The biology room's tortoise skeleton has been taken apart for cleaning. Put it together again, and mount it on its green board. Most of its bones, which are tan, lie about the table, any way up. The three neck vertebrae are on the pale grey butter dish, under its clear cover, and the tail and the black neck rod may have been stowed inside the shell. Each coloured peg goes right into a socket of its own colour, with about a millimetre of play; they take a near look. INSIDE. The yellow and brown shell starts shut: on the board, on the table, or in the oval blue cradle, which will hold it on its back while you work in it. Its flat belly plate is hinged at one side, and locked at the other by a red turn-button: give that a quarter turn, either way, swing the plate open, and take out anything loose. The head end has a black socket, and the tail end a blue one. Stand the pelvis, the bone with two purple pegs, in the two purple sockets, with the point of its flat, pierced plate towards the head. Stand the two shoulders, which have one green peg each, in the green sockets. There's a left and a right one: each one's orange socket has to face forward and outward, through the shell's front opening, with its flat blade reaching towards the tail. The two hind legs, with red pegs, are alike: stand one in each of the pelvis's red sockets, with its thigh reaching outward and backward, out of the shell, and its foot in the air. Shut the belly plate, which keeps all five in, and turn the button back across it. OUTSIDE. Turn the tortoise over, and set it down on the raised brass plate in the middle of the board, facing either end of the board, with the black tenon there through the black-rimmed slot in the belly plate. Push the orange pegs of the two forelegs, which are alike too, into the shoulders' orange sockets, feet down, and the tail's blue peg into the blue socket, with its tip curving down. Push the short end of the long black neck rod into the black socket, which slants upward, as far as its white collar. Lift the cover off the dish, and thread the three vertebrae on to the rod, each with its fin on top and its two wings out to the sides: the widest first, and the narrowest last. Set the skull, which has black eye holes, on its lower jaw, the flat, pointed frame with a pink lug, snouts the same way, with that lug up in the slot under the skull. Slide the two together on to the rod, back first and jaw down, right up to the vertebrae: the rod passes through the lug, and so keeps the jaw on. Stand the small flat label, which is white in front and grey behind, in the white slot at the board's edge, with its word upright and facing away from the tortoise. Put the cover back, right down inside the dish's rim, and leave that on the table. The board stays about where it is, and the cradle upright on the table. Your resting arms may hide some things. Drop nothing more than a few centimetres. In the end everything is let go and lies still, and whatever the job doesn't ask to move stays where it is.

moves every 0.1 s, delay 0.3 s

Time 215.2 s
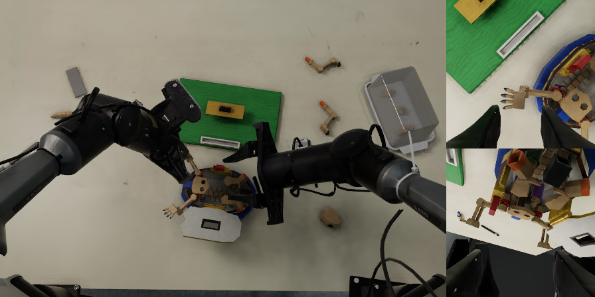C571 R498686301422563505512522403059 L477690315529594515556495418034

hold
R505498502504497499500 L498501495496496498493
R509496503508494497500 L496501490493491496493
R522492505518487493500 L492501477485481493500
R533489508527481490500 L489502465479472490500
R544488511534476485500 L490502458474465487500
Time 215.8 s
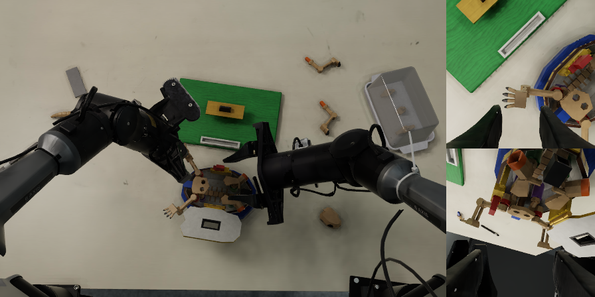C571 R499686301422563505513523404059 L476689315530594514558494419029

R550489512536474482500 L491501454471463486500
R556490513536474478500 L495499455470462486488
R561491513535474475500 L498497456470462485488
R567491513532475471500 L501495458469463485494
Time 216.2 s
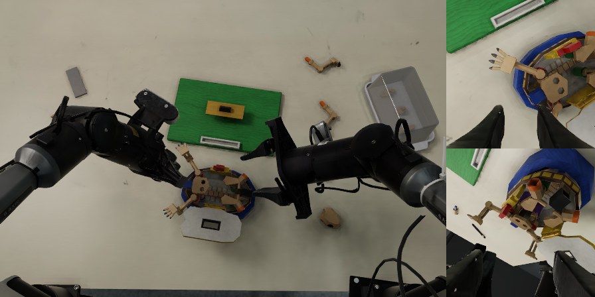C571 R509683302428569508534544417059 L473689306537593506578473443027

R571491512531476468500 L503494460469463485500
R576489511528478465500 L507496463468464484500
R579487509526479463500 L509500465468465483500
R580484507521481462500 L509509471470466484483
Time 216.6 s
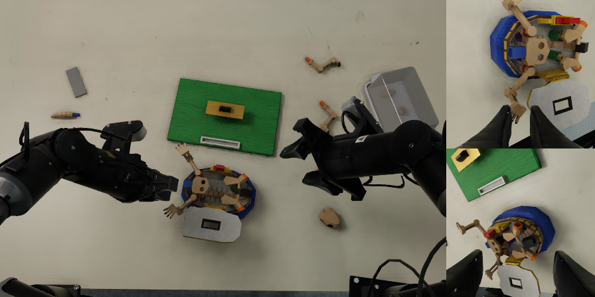C571 R529681306445582517566555450059 L471687293551586496586449492016

R580482504518483461500 L508516476472468485483
R571481502514487465500 L505517484479475489495
R563481500511489469500 L502517492487482494500
R545483500508493478500 L500513498494490498500
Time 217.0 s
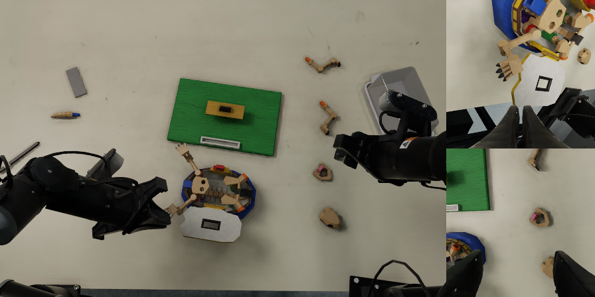C571 R553678307473592530592534479059 L473688282567574491569442542002

R532486501505495484500 L499509500497495500500
R518490503504497491500 L499506500
R511492504503498494500 L499505499
R507494504503499496500 L499506499
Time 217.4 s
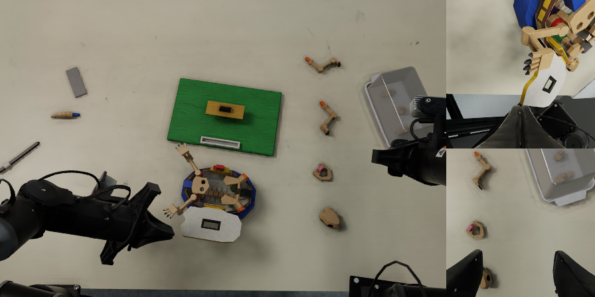C571 R571673306496593537599507492059 L474691279574567495555444562000

R505494504502499497500 L499506499
R504494505502499498500 L499504499
R504494505502499498500 L499502499
R504496504
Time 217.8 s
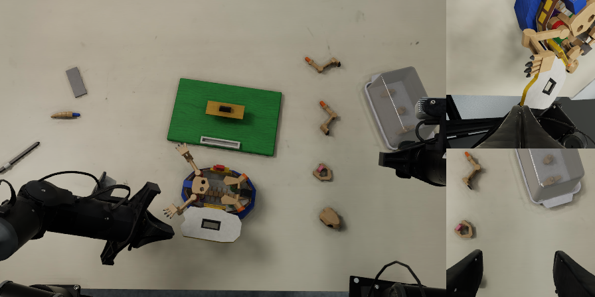C571 R573673305500592538600503493059 L474692279574567495554445563000

R503498502
R502499502
R501499502
hold
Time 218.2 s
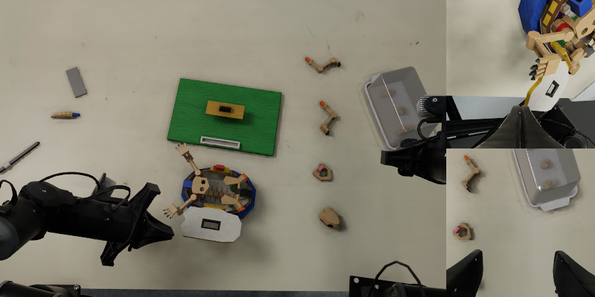C571 R574672306501592539600502494059 L474693279574567495554445564000

hold
hold
hold
L505505500
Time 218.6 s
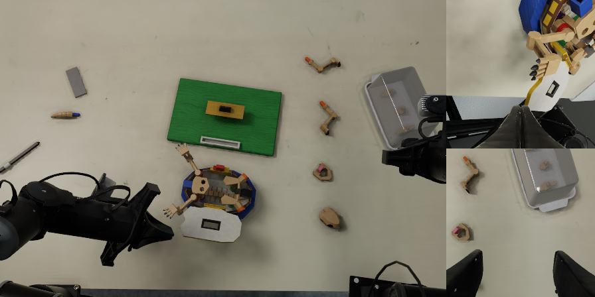C571 R575671306501592540600501495059 L474693279574567495554445564000

L510509500
L513512500
L515512499
L514510499501500499500
L514509500
L510498502
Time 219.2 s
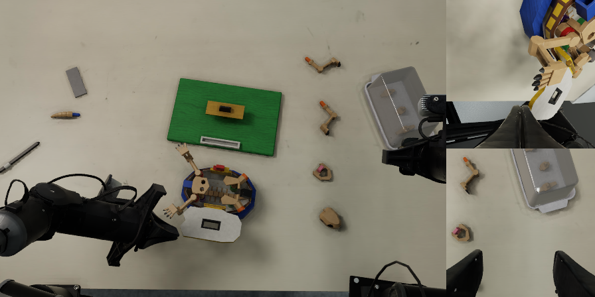C571 R575671307501592540600501494059 L476695279573568495554446564000

L507488505
L505480508
L505476511
L505475513
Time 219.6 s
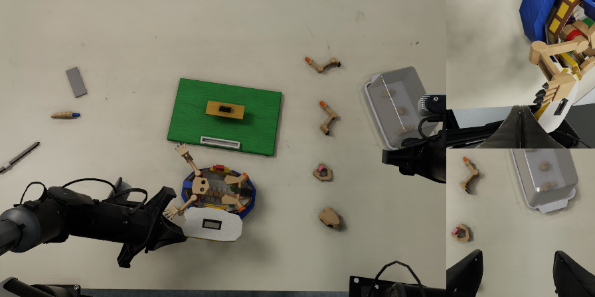C571 R575671307501592540600501494059 L479698279573568495554446565000

L505475513
L505477515
L506479517
L506482518
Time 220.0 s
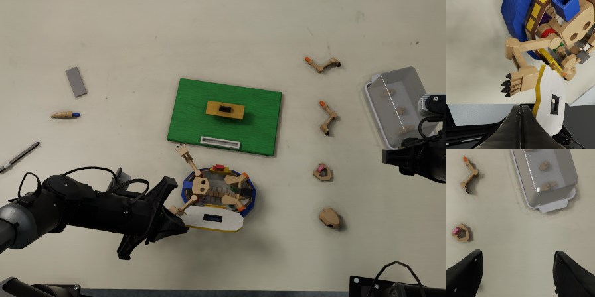C571 R575671307501592540600501494059 L480694282573569496554446564000

L506485519
L505490520
L505493521
L505496521
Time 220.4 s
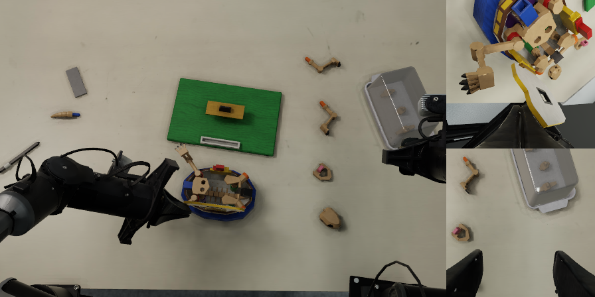C571 R575671307501592540600501494059 L481688288573568497554445564000

L505498520
L505500518
L505501516
L504499509
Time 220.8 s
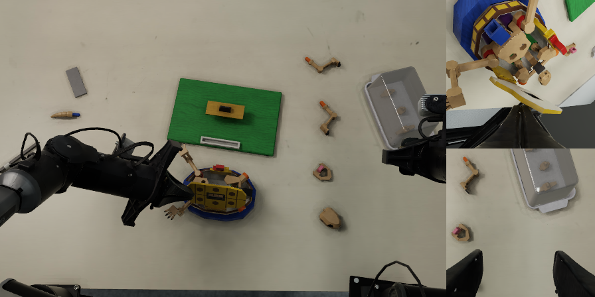C571 R575671307501592540600501494059 L483687295573568497553445564000

L503497504
L499492501
L496489500
L489483500
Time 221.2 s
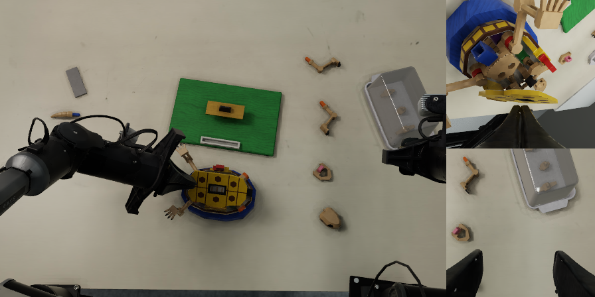C571 R575671307501592540600501494059 L483689300573568496554446565000

L484477499
L486477499
L490480499
L495486499
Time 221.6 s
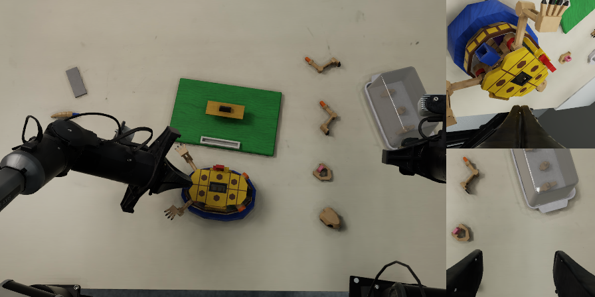C571 R575671307501592540600501494059 L481687300573568496554446565000

L498489499
L500492499
L501492499
L501492499
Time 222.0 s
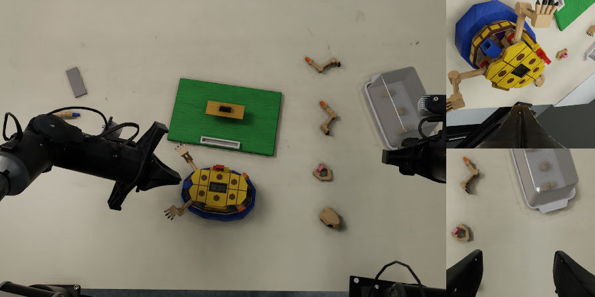C571 R575671307501592540600501494059 L477683300574568495554446565000

L501492499
L501494500
L501496500
hold
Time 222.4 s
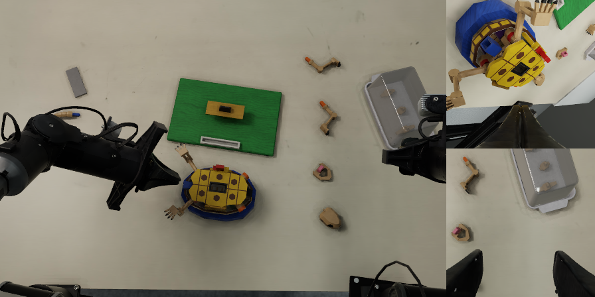C571 R575671307501592540600501494059 L477683300574567495554446564000

hold
hold
hold
L501501500505505501514
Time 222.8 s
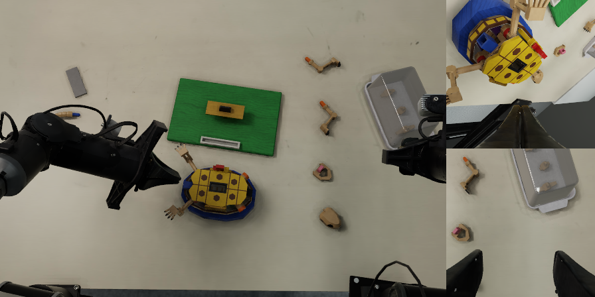C571 R575671307501592540600501494059 L477681300574567495554445564000

L502503500509510502509
L504505501518521505505
L506508502524530506500
L507510503528536507500
L507513504529538507500
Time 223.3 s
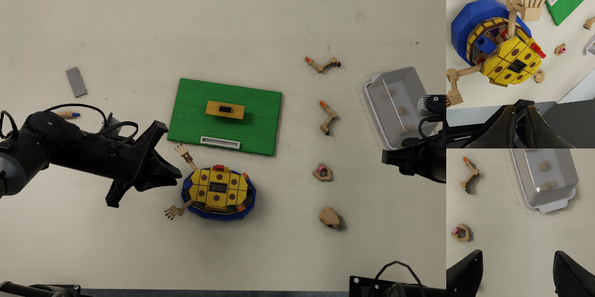C571 R575671307501592540600501494059 L477681300573568495558442557009

L508513505530539507500
L508513507530540507500
L508512508530540506512
L508512509529540506512
